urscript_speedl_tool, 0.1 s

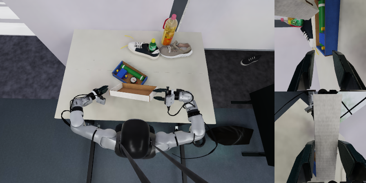R 112 745 241, -96 24 14, -6 -68 73, 35. L -194 889 330, 72 31 62, -20 95 -24, 30. Camera 1000, 2 95 33, 100 -2 0

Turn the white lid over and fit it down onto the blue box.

speedl(in_tool([-0.023, 0.013, -0.004, -0.18, 0.24, 0.66]), a=5) # right
rq_move(255) # right
speedl(in_tool([-0.026, 0.017, 0.004, 0.17, -0.25, -0.64]), a=5) # left
rq_move(161) # left
